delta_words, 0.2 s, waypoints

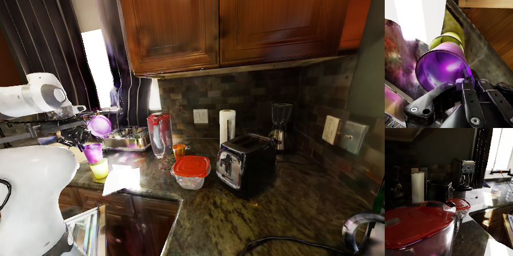R -559 253 606, 3 98 17, -84 12 -52, 6. Camera 426, -2 29 96, 100 7 0

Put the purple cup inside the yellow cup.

R right 3 up 1 away 1 tipaway 0 close 6
